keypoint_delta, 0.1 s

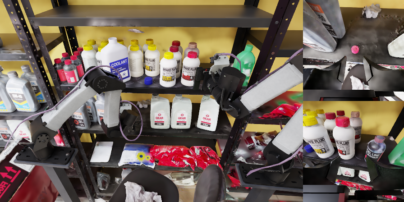R 223 384 697, -13 -8 99, 99 0 13, 77. L -144 711 751, -2 38 92, 100 1 2, 50. Camera 460, -1 59 81, 100 1 0

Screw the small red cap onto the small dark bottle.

R511507496554524522546522481 L500500500496500500505500500
